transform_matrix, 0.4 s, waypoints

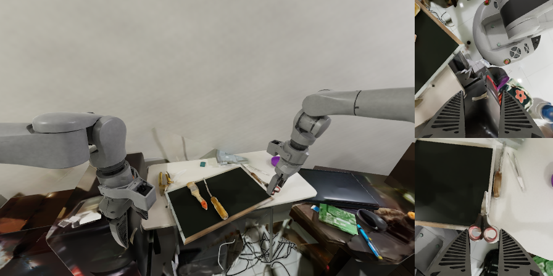R 560 -270 73, 12 8 -99, 55 -83 0, 65. L 348 241 124, 0 0 -100, -94 34 0, 80. Base. Camera 44 27 616, 87 -1 -50, -1 -100 1
right matrix: 0.824 0.553 0.121 0.560 0.547 -0.833 0.079 -0.270 0.144 0.001 -0.990 0.073; gripper: 0.065
left matrix: -0.341 -0.940 0.002 0.348 -0.940 0.341 0.000 0.241 -0.001 -0.002 -1.000 0.124; gripper: 0.080
base: 0.000 0.000 0.000

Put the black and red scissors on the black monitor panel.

right matrix: 0.824 0.553 0.121 0.554 0.547 -0.833 0.079 -0.237 0.144 0.001 -0.990 0.054; gripper: 0.025
left matrix: -0.341 -0.940 -0.001 0.349 -0.940 0.341 0.001 0.242 0.000 0.001 -1.000 0.124; gripper: 0.082
base: 0.000 0.000 -0.001
